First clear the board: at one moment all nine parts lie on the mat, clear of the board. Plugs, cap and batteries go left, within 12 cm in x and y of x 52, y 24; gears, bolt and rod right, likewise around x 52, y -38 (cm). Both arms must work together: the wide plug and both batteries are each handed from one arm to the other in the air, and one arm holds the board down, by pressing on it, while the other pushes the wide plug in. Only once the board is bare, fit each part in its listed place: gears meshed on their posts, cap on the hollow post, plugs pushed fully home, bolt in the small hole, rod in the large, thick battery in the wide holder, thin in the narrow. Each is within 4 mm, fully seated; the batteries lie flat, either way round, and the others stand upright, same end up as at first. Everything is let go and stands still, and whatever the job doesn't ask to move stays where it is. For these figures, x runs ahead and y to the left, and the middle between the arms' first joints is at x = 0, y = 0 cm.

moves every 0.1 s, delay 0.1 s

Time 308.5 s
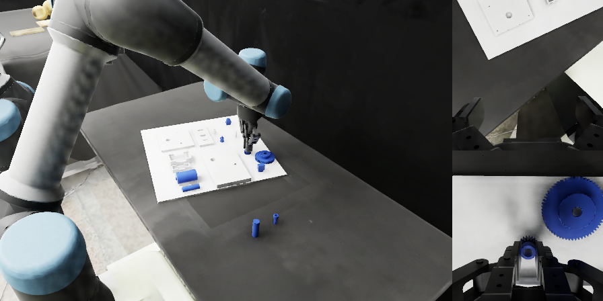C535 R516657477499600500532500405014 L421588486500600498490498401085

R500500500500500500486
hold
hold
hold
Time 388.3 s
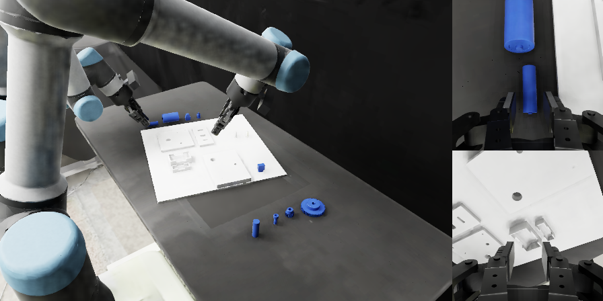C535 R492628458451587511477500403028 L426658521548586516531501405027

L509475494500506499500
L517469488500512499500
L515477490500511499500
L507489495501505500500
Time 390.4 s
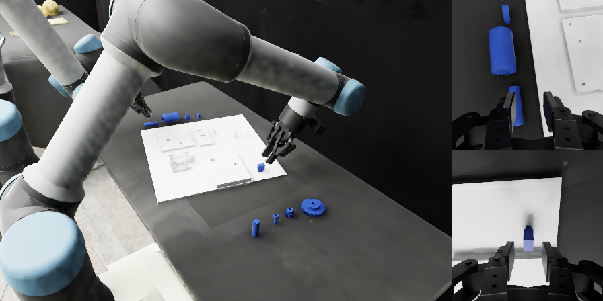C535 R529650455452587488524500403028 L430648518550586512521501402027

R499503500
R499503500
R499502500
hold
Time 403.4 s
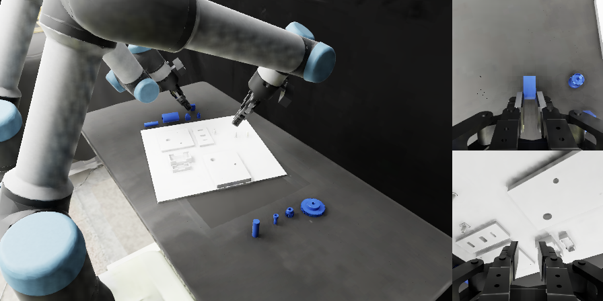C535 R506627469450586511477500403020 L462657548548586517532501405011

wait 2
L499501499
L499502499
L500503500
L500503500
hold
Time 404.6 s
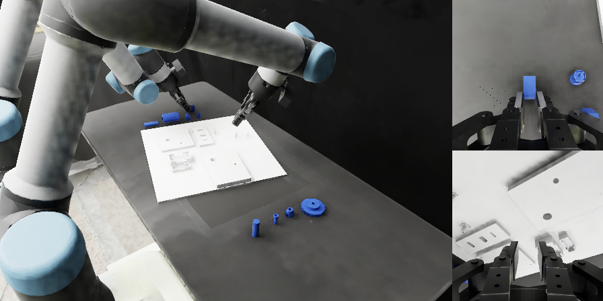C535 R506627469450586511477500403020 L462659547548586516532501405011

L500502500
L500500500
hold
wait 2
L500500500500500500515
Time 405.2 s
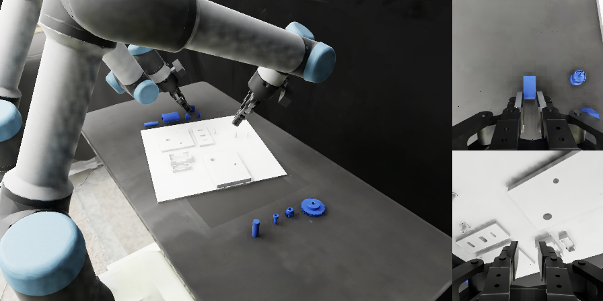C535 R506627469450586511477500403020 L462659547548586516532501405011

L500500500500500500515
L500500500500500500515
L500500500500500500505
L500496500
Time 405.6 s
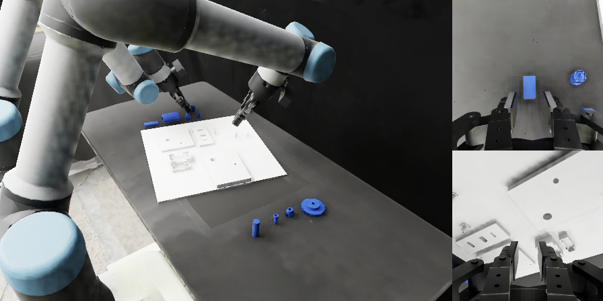C535 R506627469450586511477500403020 L462659547548586516532501405026

L500492500
L500480500
L501471500
L501476501
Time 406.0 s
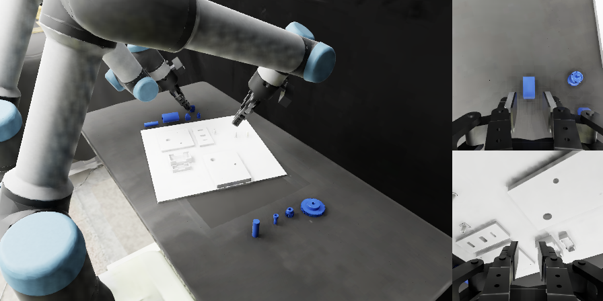C535 R506627469450586511477500403020 L461652547548586516532500405026

L501488501
L501498501
L501498500
L501498500
L501498500
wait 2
R501503500499498499500
R504509499499493499500
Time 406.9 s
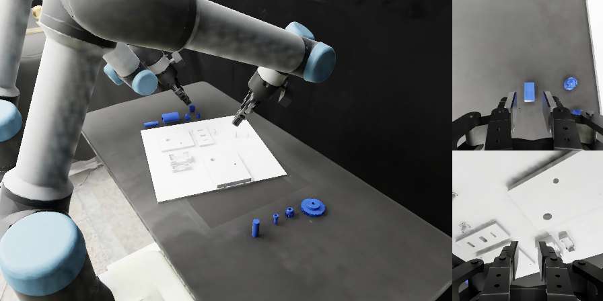C535 R507627468451587510479499402020 L462651547548586516532501405026

R507517498499486498500
R511526497499478499500
R513533496499472499500
R515538496498467501500
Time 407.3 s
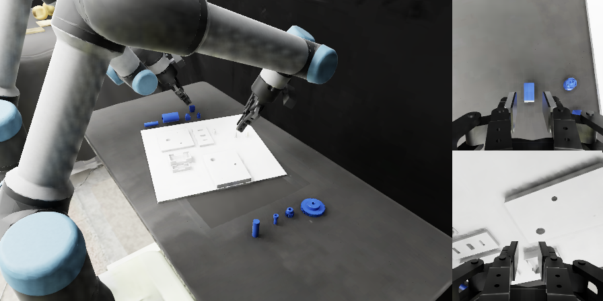C535 R511636467452588496507499400020 L462650547548586516532501405026

R516541495498465502500
R516541494498464503500
R515540493498465505500
R513536494498468506500
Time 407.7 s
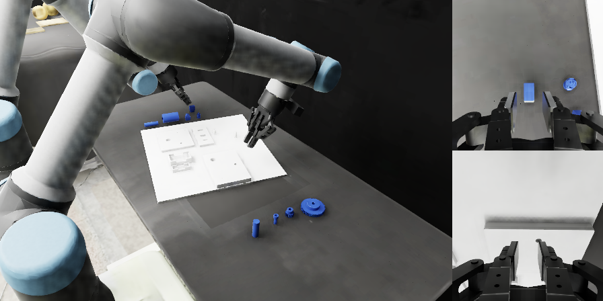C535 R517648465455586476544498410020 L462650547548586516532501405026

R511532495497472507500
R507525496498479505500
R503517498498486504500
R500509499499494502500
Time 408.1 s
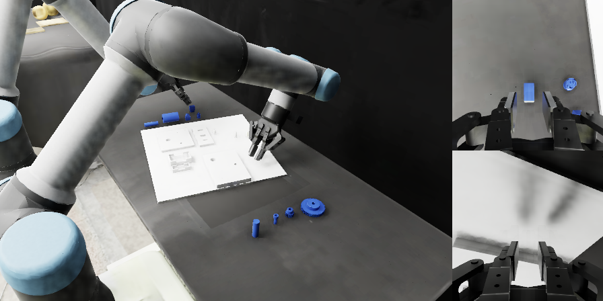C535 R521656464459583461568499427020 L462650547548586516532501405026

R499505500
R498504500
R498504500
R498504500
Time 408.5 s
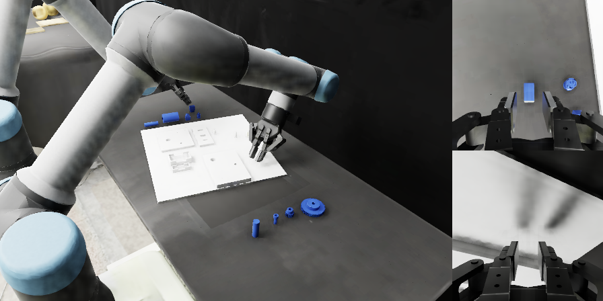C535 R521657464459582460569500428020 L462650547548586516532501405026

R499503500
hold
hold
hold
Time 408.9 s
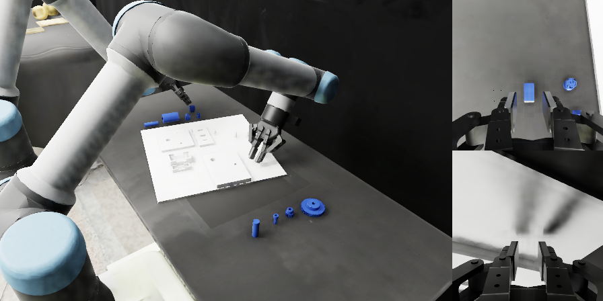C535 R521658464459582460569500428020 L462650548548586516532501405026

hold
L501501501
L503504502499500503500
L505507503497500507500
L507510504495499512500
L507512504494499515500
L507512503493499517500
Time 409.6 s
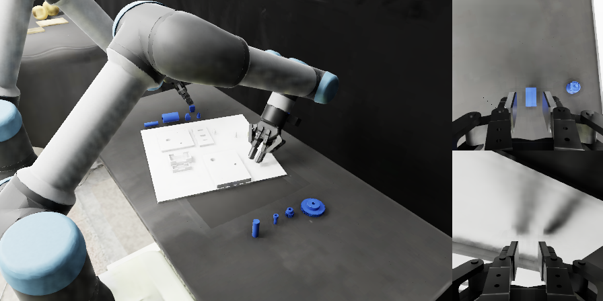C535 R521658464459582460569500428020 L464652549537592513532500405026

L505510502493500517500
L503506500493500518500
L501503499494501518500
L499501498495501517500
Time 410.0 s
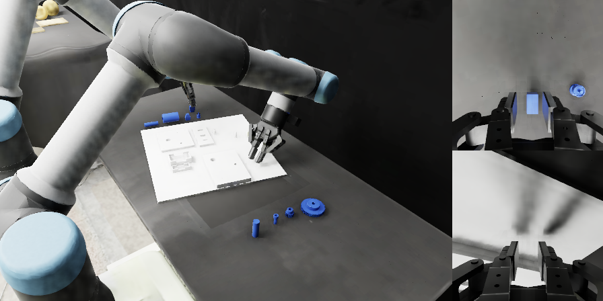C535 R521658464459582460569500428020 L466654550514599504532499405026

L498500497496501514500
L497500497496501511500
L498500498497500507500
L498502499499500504500
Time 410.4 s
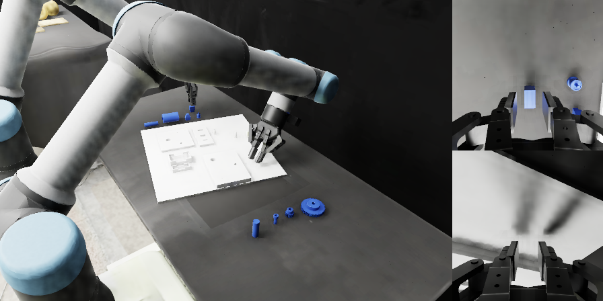C535 R521658464459582460569500428020 L466652549502600500532500405026

L498503499
L498504499
L498504499
L498504499
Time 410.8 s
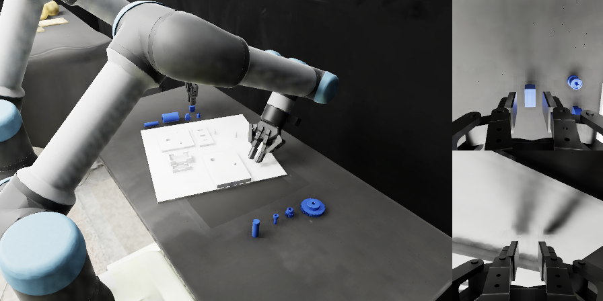C535 R521658464459582460569500428020 L466653549501600501532500405026

L499503499
L499502499
hold
hold
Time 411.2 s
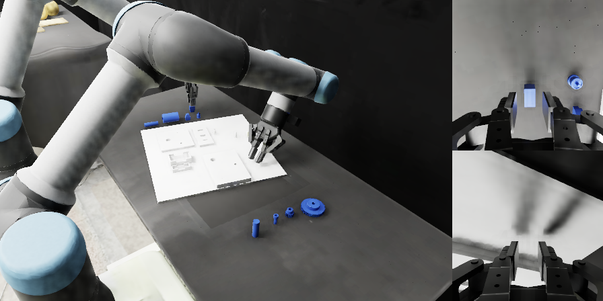C535 R521658464459582460569500428020 L466653549501600501532500405026

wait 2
L500506500
L500516500
L500520500
L500513500
L500504500
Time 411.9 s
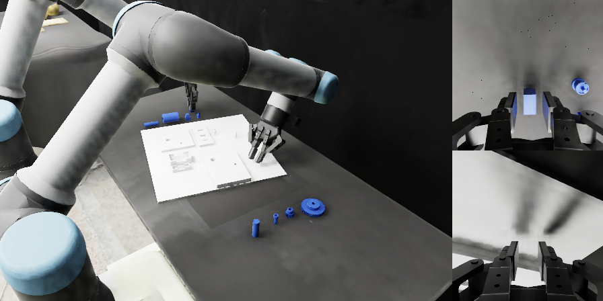C535 R521658464459582460569500428020 L465659549500600500532500405026

hold
hold
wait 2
L500499500499500500474
L500499500499500500474
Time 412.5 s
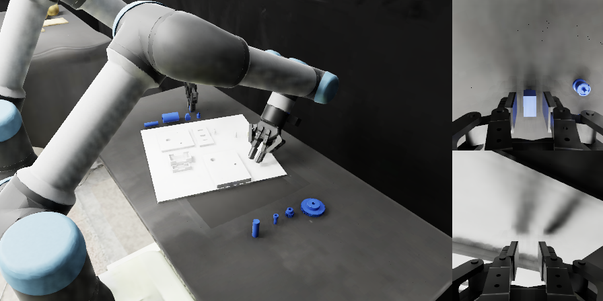C535 R521658464459582460569500428020 L465659549500600500531500405024

L500499501500500500476
L500500501500500500490
L500500501500500500489
L500500500500500500489
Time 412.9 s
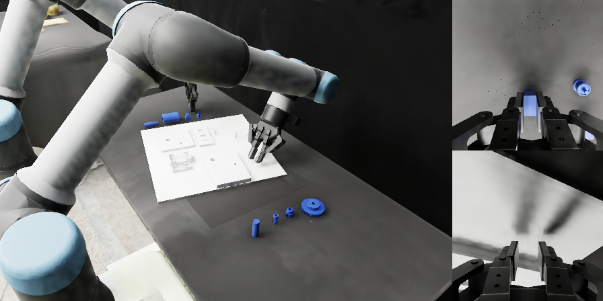C535 R521658464459582460569500428020 L466659549501600500531500405011

hold
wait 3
L500498500
L500496500
L500491500
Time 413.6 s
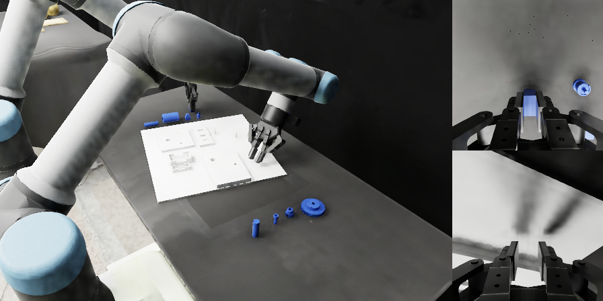C535 R521658464459582460569500428020 L465658549500600500531500405011

L501487500
L503477494
L505471487
L507465478
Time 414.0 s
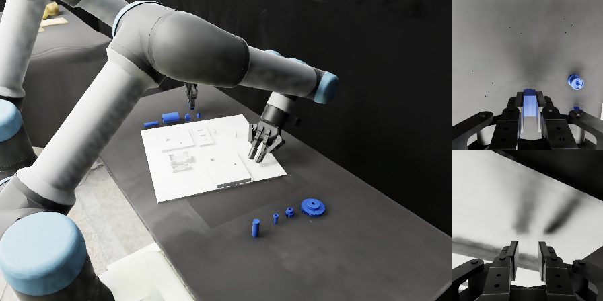C535 R521658464459582460569500428020 L466651546500600500531500405011

L508466474
L506478482
L503490492
hold
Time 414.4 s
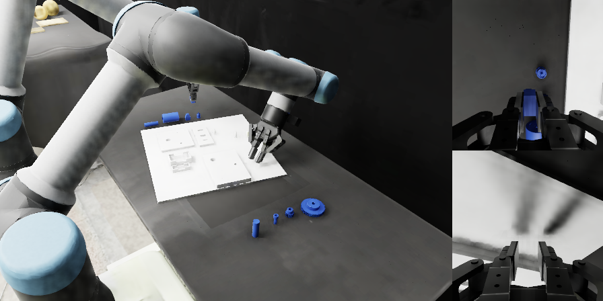C535 R521658464459582460569500428020 L468644540500600500531500405011

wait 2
R500501500
R500502500
R500502500
R499502500
R499503500
R499503499
R500503499
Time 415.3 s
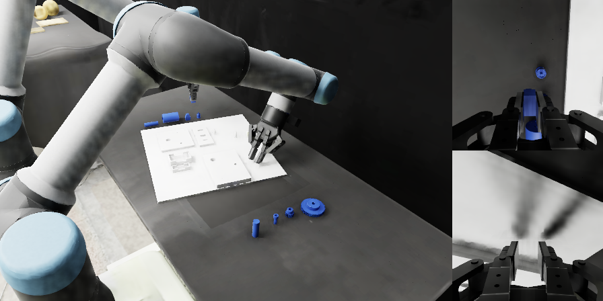C535 R520659464459582460569500428020 L468644540501600500531500405011

R500502499
hold
R500501500
R500502500
R500502500
hold
R500502499
R500502499
R500502499
R500502499
R500502499
R500502499
R500502499
R500502499
R500502499
R500502499 L511506475
R500502499 L529520420
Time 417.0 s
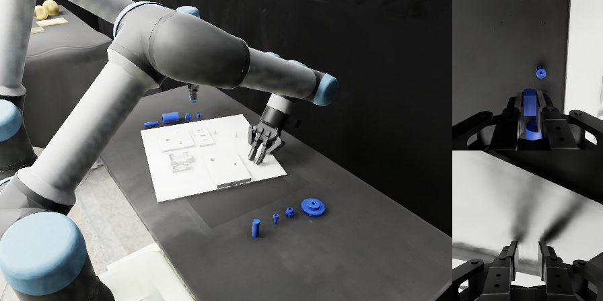C535 R520659464459582460569500428020 L468644539500600500532500405011

R500502499 L538531371
R500502499 L524522404
R500502499 L511514436
R500502499 L504505477
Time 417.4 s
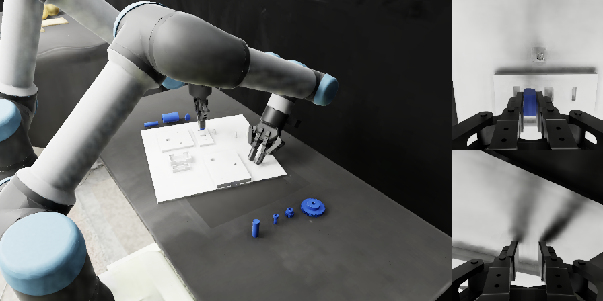C535 R520659464459582460569500428020 L478653502500600500531500405011

R500502499 L504504482
R500502499 L502499501
R500502499
R500502499
R500502499
R500502499
R500502499
R500502499
R500502499 L499501500
R500502499 L499502500
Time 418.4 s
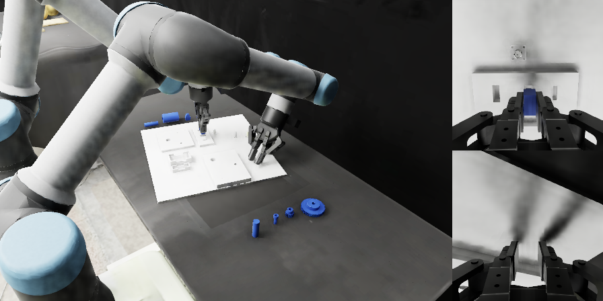C535 R520659464459582460569500428020 L479653500501600500531500405011

R500502499 L499503499
R500502499 L499503499
R500502499 L499503499
R500502499 L498503500
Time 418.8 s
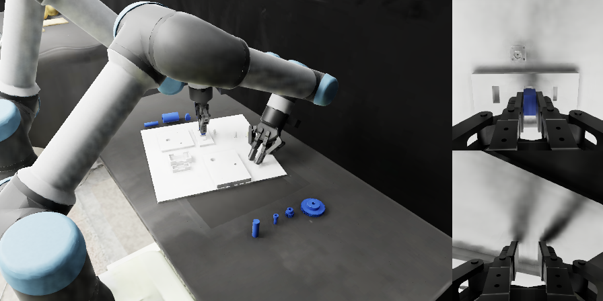C535 R520659464459582460569500428020 L479654500501600500531500405011

R500502499 L498504499
R500502499 L498504499
R500502499 L499504499
R500502499 L499504499
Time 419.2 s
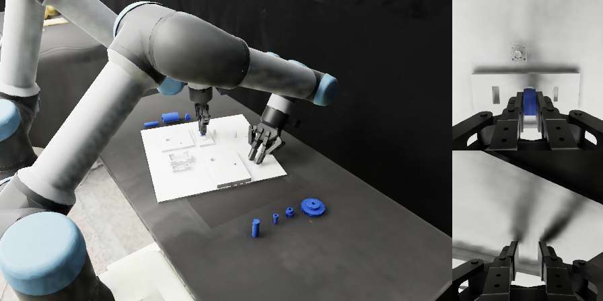C535 R520659464459582460569500428020 L479654500501600500531500405011

R500502499 L499504499
R500502499 L499503499
R500502499 L498503499
R500502499 L498503499
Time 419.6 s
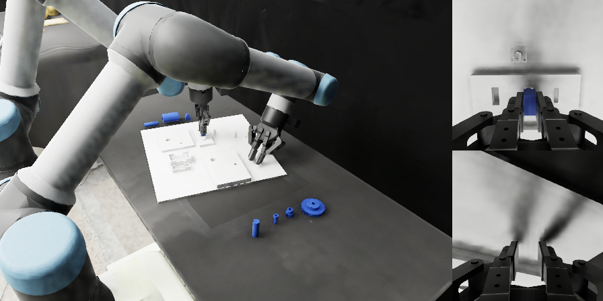C535 R520659464459582460569500428020 L479655500501600500531500405011

R500502499 L499503499
R500502499 L500503499
R500502499 L500503500
R500502499 L500503500
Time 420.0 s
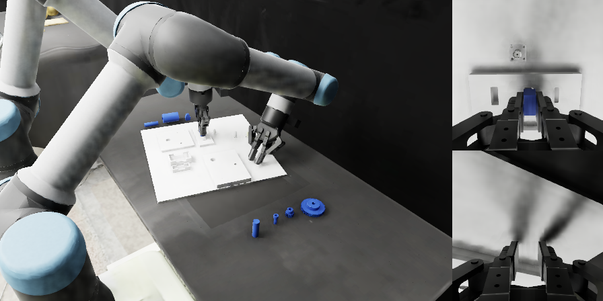C535 R520659464459582460569500428020 L479656500501600500531500405011

R500502499 L500503500
R500502499
R500502499 L499502500
R500502499 L499502500
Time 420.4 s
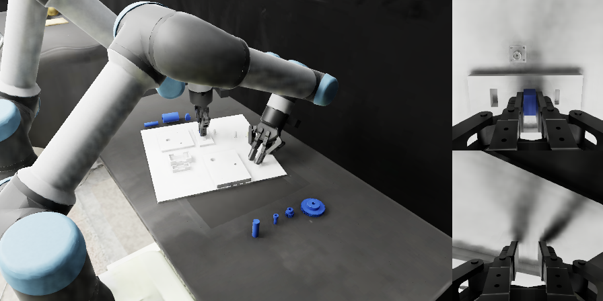C535 R520659464459582460569500428020 L479657500501600500531500405011

R500502499 L499502500
R500502499 L500502500
R500502499
R500502499 L500502500
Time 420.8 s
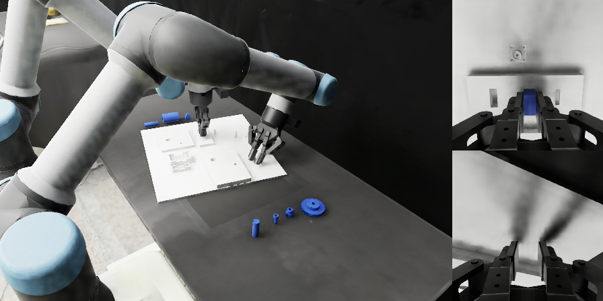C535 R520659464459582460569500428020 L479657500501600500531500405011

R500502499
R500502499 L499502500
R500502499 L499503500
R500502499 L500500500
R500502499
R500502499
R500502499
R500502499
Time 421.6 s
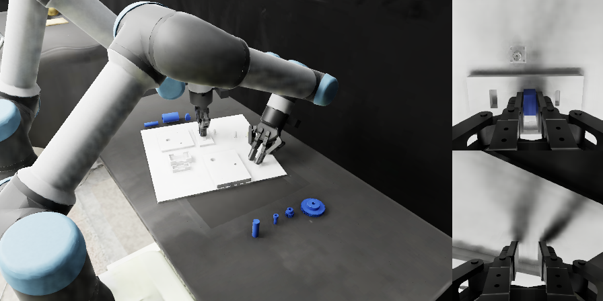C535 R520659464459582460569500428020 L479657500501600500531500405011

R500502499 L500500500500500500514
R500502499 L500500500500500500511
L500500500500500500511
hold
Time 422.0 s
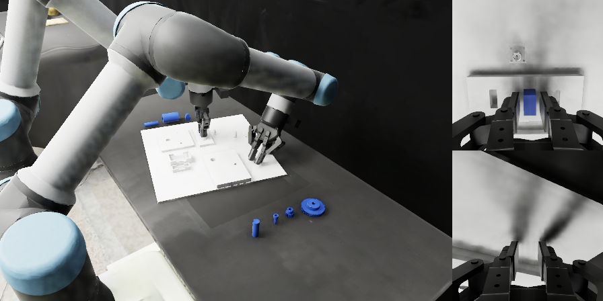C535 R520659464459582460569500428020 L479657500501600500531500405022

R500498500 L500497500
R500494500 L500494500
R500488500 L500487500
R500483500 L501481500
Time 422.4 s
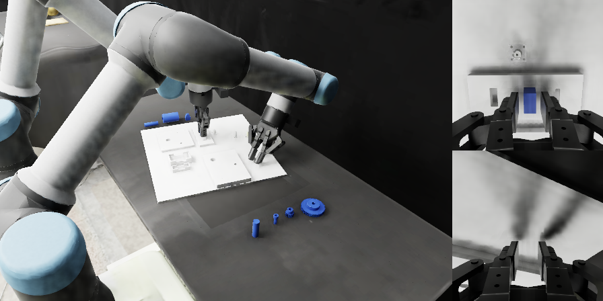C535 R520658464459582460569500428020 L478656500500600500531500405022

R502473491503504496507 L497472509
R504467481506507491507 L493466518
R504474484505506492506 L494475516
R502486493502502496500 L498487508
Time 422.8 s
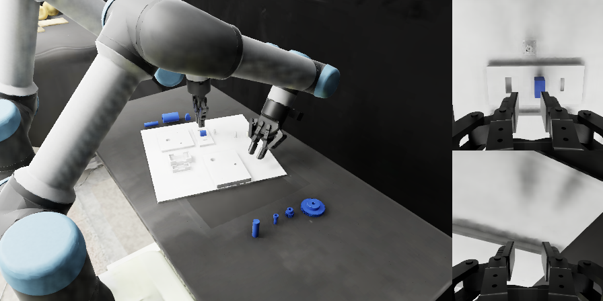C535 R521649459463586466565498424027 L476646504500600500531500405022

R501496501 L501497501
R501498500 L501497501
R501498500 L501497501
L501497501
L501498500
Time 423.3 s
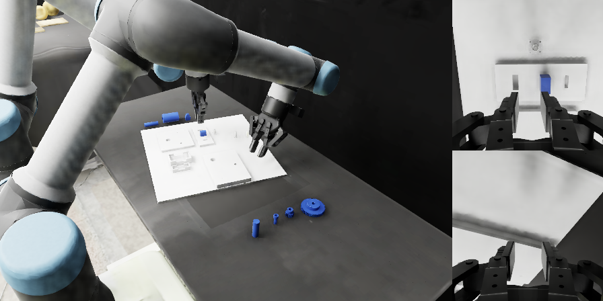C535 R521649459463586466565498424027 L476646505500600500531500405022

hold
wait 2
R502499497501501499500
R507501490502502498500
R513502479504505496500
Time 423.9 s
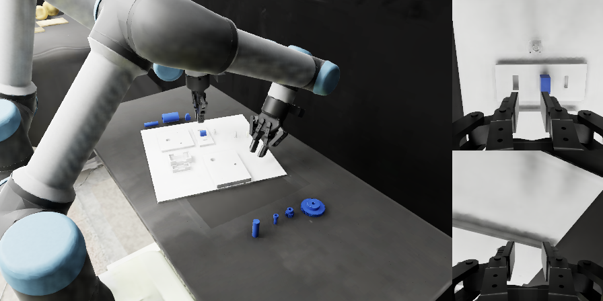C535 R522648458464587467564498423027 L476646505501600500531500405022

R518504468506507493500
R521505457508509491500
R521506449509510489500
R519505442509511488500
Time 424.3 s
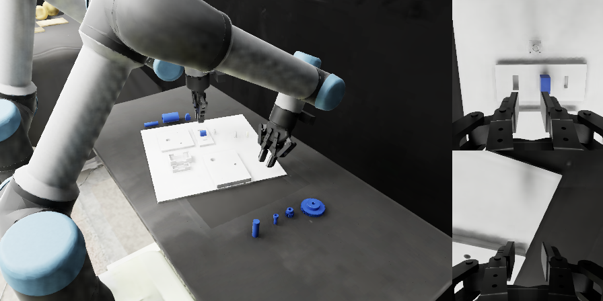C535 R530651441472594480555499416027 L476646505501600500531500405022

R514505438509512486500
R509504437508512486500
R503504438508512486500
R498503442506511487500
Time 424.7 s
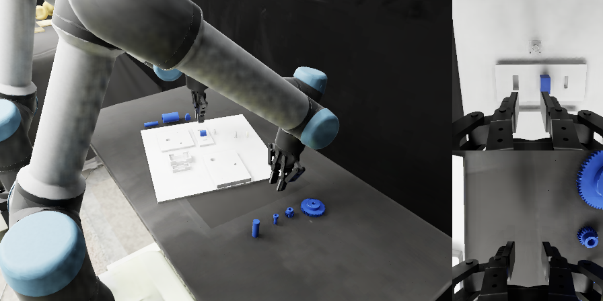C535 R533652421485599492543499410027 L476646505501600500531500405022

R494503448505510488500
R492501458504508490500
R492501468503506492500
R494500480502503495500
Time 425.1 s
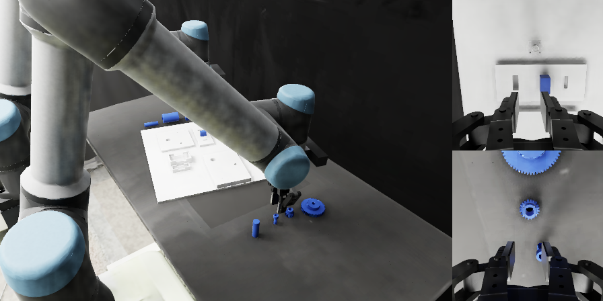C535 R530653404499600499532499405027 L476646505501600500531500405022

R497501491
R499500498
hold
hold
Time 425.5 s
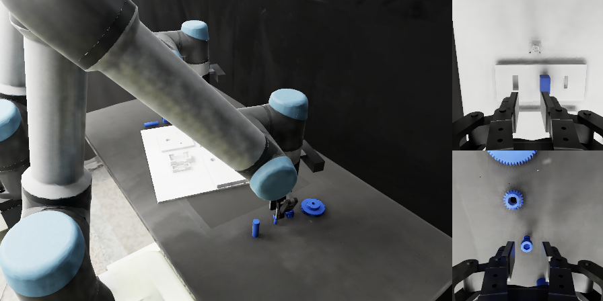C535 R530653402500600499532499405027 L476646505501600500531500405022

hold
L493504518
L476514558
L456524591
L455524585
L472515545
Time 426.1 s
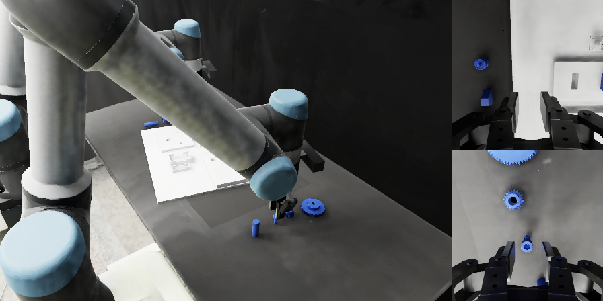C535 R530653402500600499532499405027 L465651530501600500531500405022

L491506512
L498503500
L498502500
L498502500
L499502500
L499502500
hold
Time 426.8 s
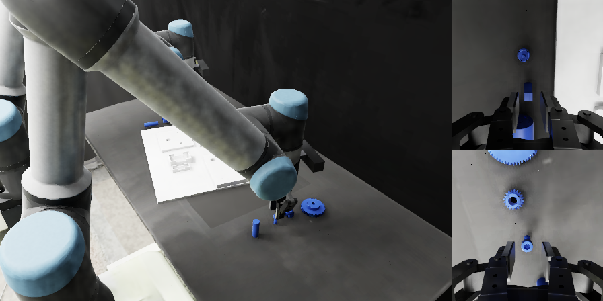C535 R530653402500600499532499405027 L463653533501600500531500405022

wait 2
L499506500
L500517501
L500521501500499500500
L500514501
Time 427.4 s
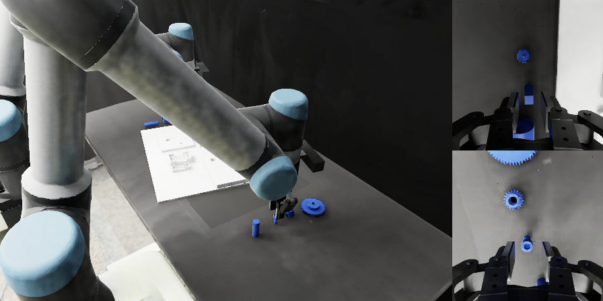C535 R530653402500600499532499405027 L463658533501600500532500405022

L500505500
hold
hold
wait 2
L500500500500500500478
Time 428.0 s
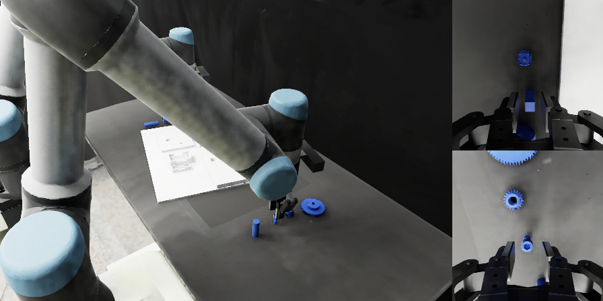C535 R530653402500600499532500405027 L463659533501600500532500405022

L500500500500500500478
L500500500500500500479
L500498500500500500492
L500499500500500500491
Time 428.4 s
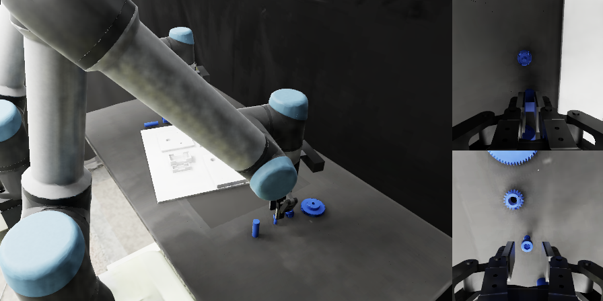C535 R530653402500600499532500405027 L463658533501600500532500405009

L500498500500500500491
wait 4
L500496500
L500494500
L500490500
L501488500
L506478492
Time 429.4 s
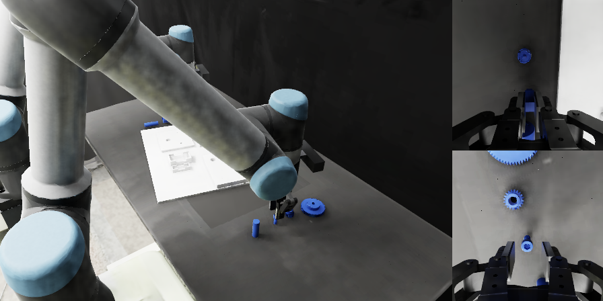C535 R530653402500600499532500405027 L462656533501600500532500405009

L510471483
L509477485
L504490493
hold
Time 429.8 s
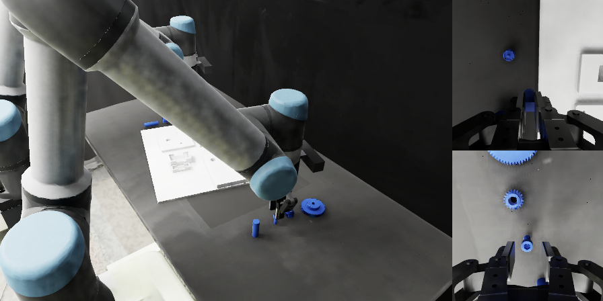C535 R530653402500600499532500405027 L465648529501600500532500405009

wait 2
L514505480500501500491
L534515443
L541519427500502500491
L524514451
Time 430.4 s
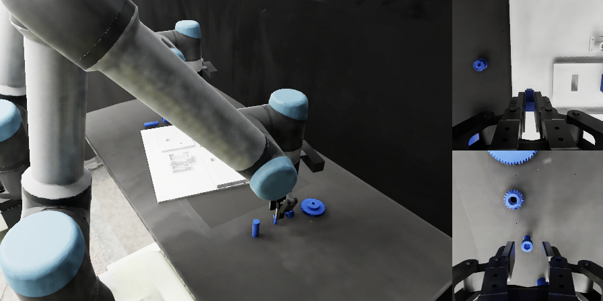C535 R530653402500600499532500405027 L475652511501600500531500405009

L507506484
L499503499
L499502500
L499502500
L499502500
L499502500
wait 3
